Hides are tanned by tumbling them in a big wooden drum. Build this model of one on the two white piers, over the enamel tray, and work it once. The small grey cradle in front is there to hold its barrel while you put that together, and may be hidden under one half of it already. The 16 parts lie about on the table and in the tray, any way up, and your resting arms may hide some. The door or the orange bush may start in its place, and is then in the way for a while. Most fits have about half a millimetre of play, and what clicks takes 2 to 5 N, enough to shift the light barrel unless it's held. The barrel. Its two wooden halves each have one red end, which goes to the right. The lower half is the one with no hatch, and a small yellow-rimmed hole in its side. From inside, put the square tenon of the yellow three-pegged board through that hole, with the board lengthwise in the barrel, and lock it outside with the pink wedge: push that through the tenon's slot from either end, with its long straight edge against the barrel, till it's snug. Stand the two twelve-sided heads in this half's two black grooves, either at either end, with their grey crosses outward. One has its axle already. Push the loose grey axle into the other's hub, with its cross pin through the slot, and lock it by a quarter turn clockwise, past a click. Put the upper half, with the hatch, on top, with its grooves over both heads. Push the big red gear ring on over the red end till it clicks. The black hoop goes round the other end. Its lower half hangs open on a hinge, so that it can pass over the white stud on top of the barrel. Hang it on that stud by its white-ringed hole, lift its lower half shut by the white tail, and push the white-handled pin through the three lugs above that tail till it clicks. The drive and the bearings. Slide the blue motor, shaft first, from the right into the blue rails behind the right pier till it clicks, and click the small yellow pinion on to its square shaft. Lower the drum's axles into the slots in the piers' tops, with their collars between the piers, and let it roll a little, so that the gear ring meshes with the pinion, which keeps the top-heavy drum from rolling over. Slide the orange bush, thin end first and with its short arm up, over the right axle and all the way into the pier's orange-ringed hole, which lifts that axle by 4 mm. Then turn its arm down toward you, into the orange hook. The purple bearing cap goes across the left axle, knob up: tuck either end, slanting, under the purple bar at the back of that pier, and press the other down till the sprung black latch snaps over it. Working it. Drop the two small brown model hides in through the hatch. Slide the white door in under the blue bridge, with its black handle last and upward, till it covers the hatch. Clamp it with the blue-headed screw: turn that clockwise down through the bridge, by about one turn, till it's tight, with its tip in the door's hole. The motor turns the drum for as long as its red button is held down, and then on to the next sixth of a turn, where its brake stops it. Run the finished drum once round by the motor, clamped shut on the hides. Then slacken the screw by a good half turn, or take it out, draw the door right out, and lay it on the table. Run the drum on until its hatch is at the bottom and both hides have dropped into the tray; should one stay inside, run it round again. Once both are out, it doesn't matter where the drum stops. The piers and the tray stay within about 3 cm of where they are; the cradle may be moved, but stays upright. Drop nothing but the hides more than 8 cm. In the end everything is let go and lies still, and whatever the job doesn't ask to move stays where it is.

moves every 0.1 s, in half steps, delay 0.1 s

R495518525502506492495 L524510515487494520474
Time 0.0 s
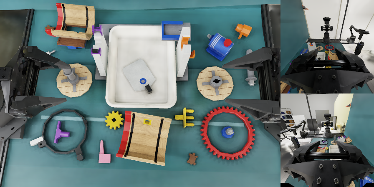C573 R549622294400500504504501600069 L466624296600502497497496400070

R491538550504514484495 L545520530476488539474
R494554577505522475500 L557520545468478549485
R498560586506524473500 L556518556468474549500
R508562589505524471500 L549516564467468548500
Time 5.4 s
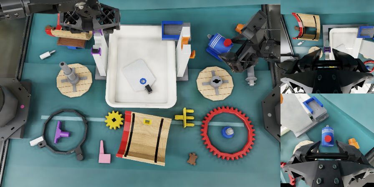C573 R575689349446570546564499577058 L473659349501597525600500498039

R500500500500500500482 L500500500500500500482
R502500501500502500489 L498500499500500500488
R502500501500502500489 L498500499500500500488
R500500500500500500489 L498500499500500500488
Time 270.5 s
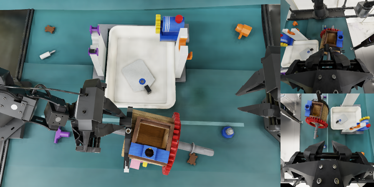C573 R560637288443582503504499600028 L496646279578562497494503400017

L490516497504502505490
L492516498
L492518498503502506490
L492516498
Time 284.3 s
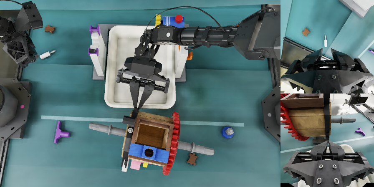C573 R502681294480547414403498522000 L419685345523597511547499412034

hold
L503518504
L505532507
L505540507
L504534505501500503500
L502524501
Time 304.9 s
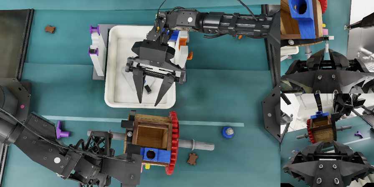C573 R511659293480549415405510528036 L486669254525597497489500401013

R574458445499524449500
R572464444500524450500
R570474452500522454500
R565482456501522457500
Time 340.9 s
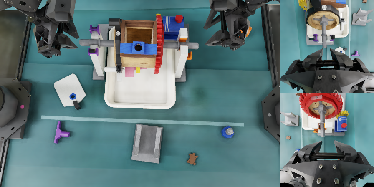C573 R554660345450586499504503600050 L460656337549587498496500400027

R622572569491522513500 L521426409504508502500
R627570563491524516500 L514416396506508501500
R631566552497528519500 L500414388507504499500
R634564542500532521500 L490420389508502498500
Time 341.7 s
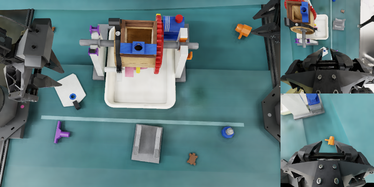C573 R599679365437574522533499595051 L458636300551586498496500400027

R527548501503518511500 L476504444501502487500
R510528494496510507500 L492504477504504493500
R500514491495504504500 L502504505
R500512488 L503502506
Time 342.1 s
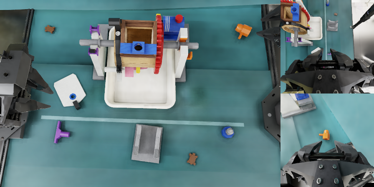C573 R605685367437570532542497591051 L454636290558582497495499400027

R498510487 L504502505
R498510487 L504504505
R499508490 L504504502
R499504493 L502504501
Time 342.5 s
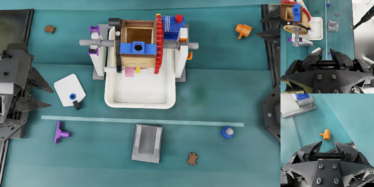C573 R605686366436570531543498590051 L454636291558581498496500400027

hold
hold
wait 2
R489512503
R480524507
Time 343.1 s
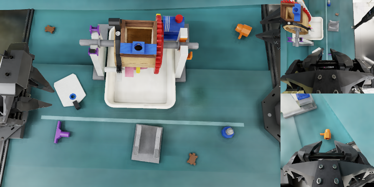C573 R605687366436570531543499590051 L454637291558582498496501400027

R474528506500502500500
R473524503
R481516501
R483514502
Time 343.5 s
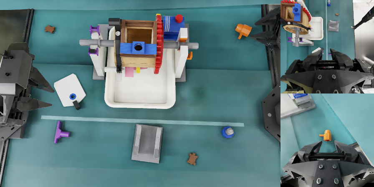C573 R602691367436570533544499590051 L454637291558582498496501400027

R485512503
R484514505
R484512505
R484512505
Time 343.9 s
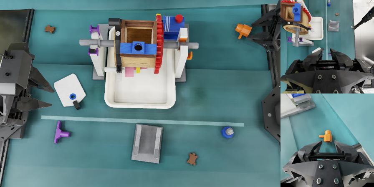C573 R600693368436570532545499589051 L454637291558582498496501400027

R487508507
R490504506
R493500505
R494498506
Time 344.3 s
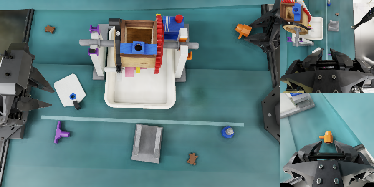C573 R599695368436570532545500589051 L454637291558582498496501400027

R495498504
R495498504
R495498504
R495496504
R498498504
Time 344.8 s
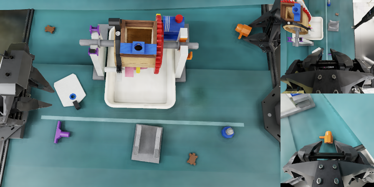C573 R598695368436570532544500590051 L454637291558582498496501400027

R500498504501500498470
R501498503501500498470
R499498502501500498483
R500498500500500500489
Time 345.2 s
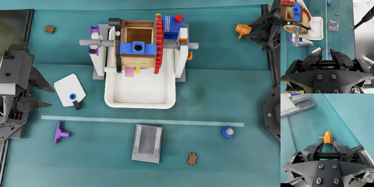C573 R598695368436570532544499590034 L454637291558582498496501400027

R500498500500500500489
R500498500500500500489
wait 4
R500470500
R499442497
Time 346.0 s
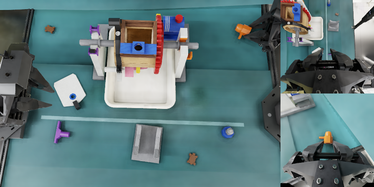C573 R598694368436570532544499590033 L454637291558582498496501400027

R493418467499498502490
R487410433497496505490
R463440422480488516490
R441472429462484527490
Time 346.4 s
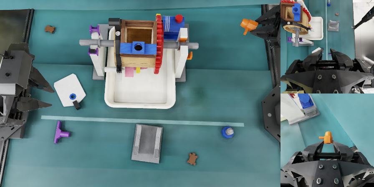C573 R596680363434569530544502590033 L454637291558582498496501400027

R432494437448482533490
R432496444445482534490
R440494451444482531490
R445492451443480528490
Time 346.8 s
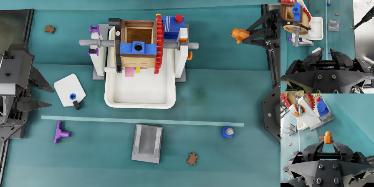C573 R585677351421561504532536588033 L454637291558582498496501400027

R452488451444480524490
R456484451442480523490
R463482452441480520490
R467480452440478517490
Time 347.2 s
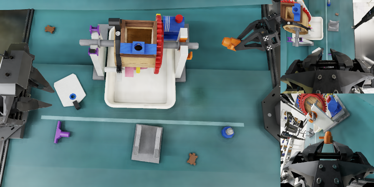C573 R577674342415546476516568571033 L454637291558582498496501400027

R473478453441476515490
R479476456440476513490
R483474461441476511490
R488474464441474508490
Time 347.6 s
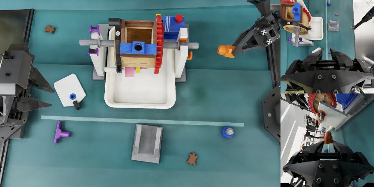C573 R572670334417526451503590543033 L454637291558582498496501400027

R490472469442472507490
R491472475443472505490
R466480511456480505490
R442486548470486504490
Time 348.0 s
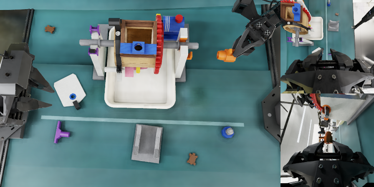C573 R570665330426505433498600509033 L454637291558582498496501400027

R433492547486494504490
R435496530494498506490
R460498514
R480500507
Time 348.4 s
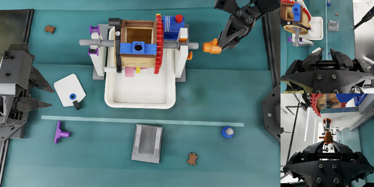C573 R560663335429498429497600500033 L454637291558582498496501400027

R494502506
R499502506
R500502504
R500502504
hold
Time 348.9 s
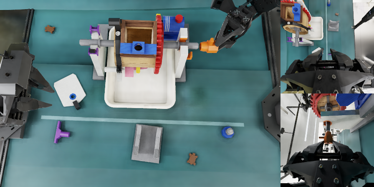C573 R558663336429497430497600499033 L454637291558582498496501400027

hold
hold
hold
hold
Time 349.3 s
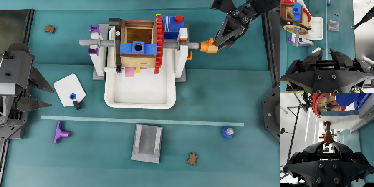C573 R558663336429497430496600499033 L454637291558582498496501400027

R496496500499500497490
R490494501498500495490
R490494501
R493494501
R495494497
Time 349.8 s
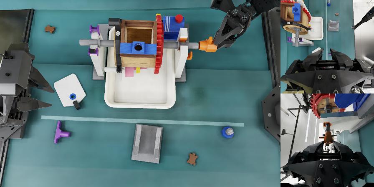C573 R557663337428497431498600498033 L454637291558582498496501400027

R496494495
R497494496
R497496496
R496496498
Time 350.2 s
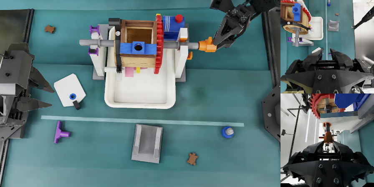C573 R557663337428497430498600498033 L454637291558582498496501400027

hold
hold
hold
hold
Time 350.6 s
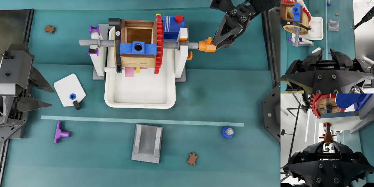C573 R557663336429497430498600498033 L454637291558582498496501400027

hold
R497500501
hold
R496500500
R495500502
R495500502
R495500502
R495500502
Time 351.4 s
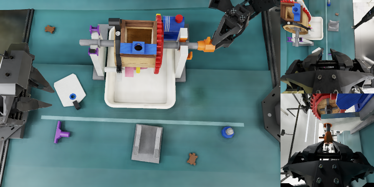C573 R556662336428497430498600498033 L454637291558582498496501400027

R495502502
R495502502
R495502502
R497502501
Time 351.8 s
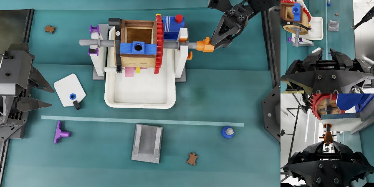C573 R555662336429498430498600498033 L454637291558582498496501400027

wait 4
R494500503
R487500502
R480500503
R480500503
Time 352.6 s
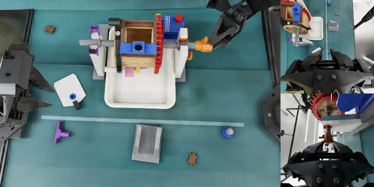C573 R554662336429498430499600499033 L454637291558582498496501400027

R486500501
R487498502
R487496502498500499490
R485494503
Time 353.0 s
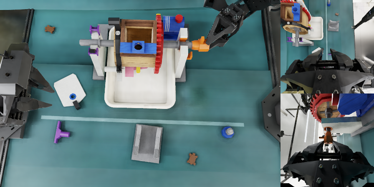C573 R551662336429499430499600499033 L454637291558582498496501400027

R483494502
R487494502
R493496501
R496496500
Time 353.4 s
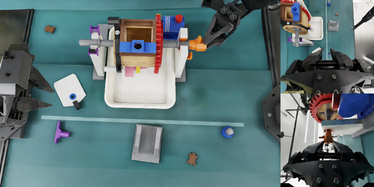C573 R549661337429499430500600499033 L454637291558582498496501400027

R496496503
R496498503
hold
hold
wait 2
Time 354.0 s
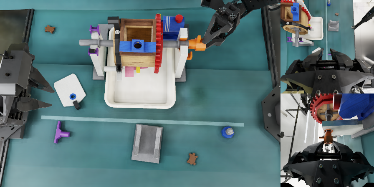C573 R549661337429499430500600499033 L454637291558582498496501400027

R494500499
R488500500
R484500500
R480502498
R482504499
R482504499
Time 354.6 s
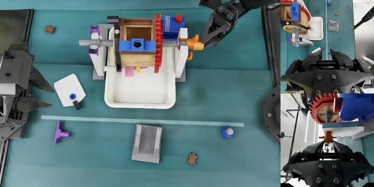C573 R547661337429499430499600499033 L454637291558582498496501400027

R480502498
R479502500
R481502501
R478500502
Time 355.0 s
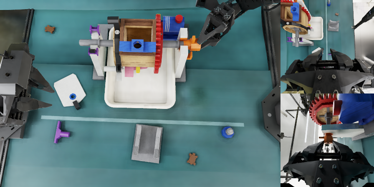C573 R545661337429499429500600498033 L454637291558582498496501400027

R476500503
R479502505
R482502504
R500500500500500500490
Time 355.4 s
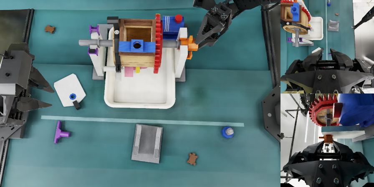C573 R543661337429499429500600498033 L454637291558582498496501400027

R500500500
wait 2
R496502500
R491500500500504500490
R488502498
R482502499501506498490
R485500498
R500500500500500500490
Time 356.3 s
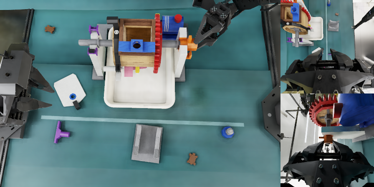C573 R543661337429498430499600498033 L454637291558582498496501400027

R500500500
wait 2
R498502499514502499490
R496502498529504498490
R494502499542504498490
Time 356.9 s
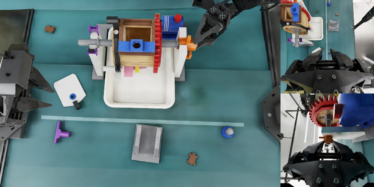C573 R542661337429501430499600502033 L454637291558582498496501400027

R494502499545506497490
R494502499545504497490
R494502499545504497490
R494502499545504497490
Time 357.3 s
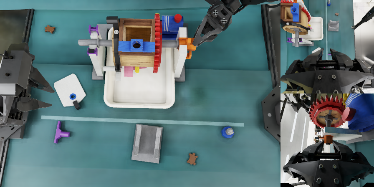C573 R542662337428518433500597526033 L454637291558582498496501400027

R494502499545504497490
R494502499545504497490
R494502499545504497490
R494502499545504497490
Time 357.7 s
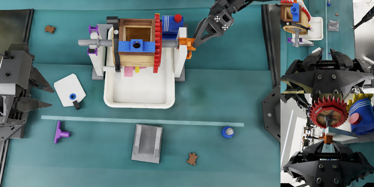C573 R542662337428535440501587550033 L454637291558582498496501400027

R494502499547504498490
R494504499545502497490
R496502500544502499490
R496504500544504499490
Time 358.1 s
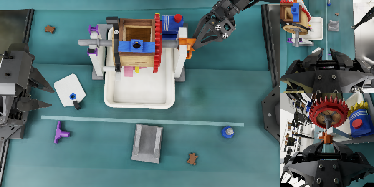C573 R542662337428550452501570571033 L454637291558582498496501400027

R494502499544504499490
R494502499545504497490
R494504499543502496490
R494502499542502498490
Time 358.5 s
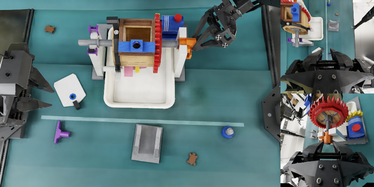C573 R542662337428561467502550587033 L454637291558582498496501400027

R496504500542502498490
R496502500544504499490
R496502500544504499490
R496502500544504499490
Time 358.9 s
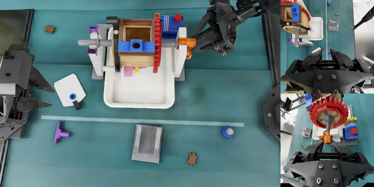C573 R542663338429568483502526597033 L454637291558582498496501400027

R496502500542502498490
R496502500542502498490
R496502500542502498490
R496504500529502498490
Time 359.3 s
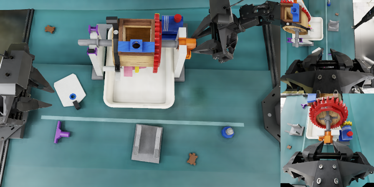C573 R542663338429570501502500600033 L454637291558582498496501400027

R496502500514502499490
R500500500500500500490
R500500500500500500490
hold
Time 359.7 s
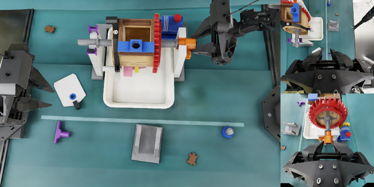C573 R542663338429570507504494600034 L454637291558582498496501400027

hold
hold
R499500502503500499518
R499500502503500499518
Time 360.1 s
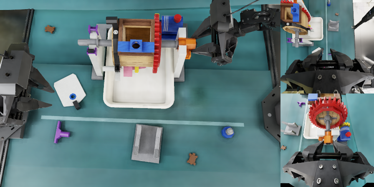C573 R542663338429570507504494600035 L454637291558582498496501400027

R501500503503500499513
R503502506
R503502506
R503502506
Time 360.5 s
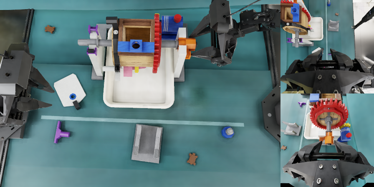C573 R541662337429570507503494600050 L454637291558582498496501400027

R504502505
R512492502 L509528491501502523506
R522482501 L518558485502502547506
R529470493497500501500 L522572478504504559500
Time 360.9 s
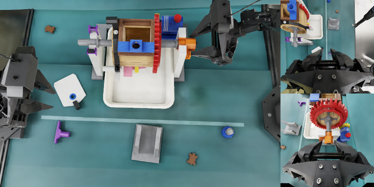C573 R542661337429570507503492600050 L455641290550587498496501400031

R531468485 L520570477504504559500
R521476466493496496500 L514570475504504559500
R512486454490494492500 L510570474504504559500
R503492437490490490500 L506570473503504561500
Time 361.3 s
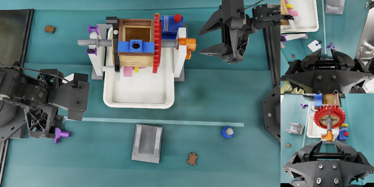C573 R546655335429570506502494600050 L457656286513599501494502400032

R494490424491488488500 L502568476501504560500
R496486400493484484500 L497568476502502558500
R500478384492484482500 L493568476502502558500
R511472381495486481500 L488566475502502558500
